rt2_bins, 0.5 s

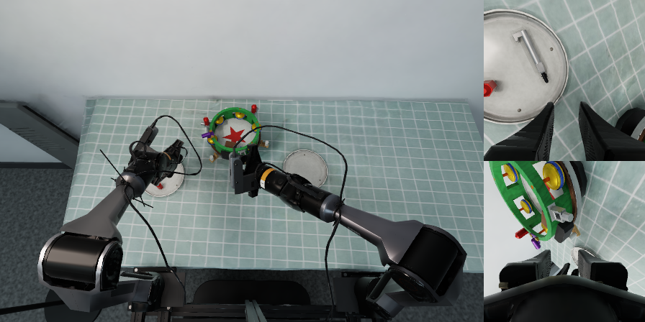R 322 71 149, 53 61 -59, -73 -4 -69, 33. L 349 267 85, 39 0 -92, 79 -51 33, 24. Camera 36 50 851, 39 1 -92, 2 -100 0

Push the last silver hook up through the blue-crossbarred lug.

0 99 128 111 119 81 177 168 135 150 110 158 160 184 194
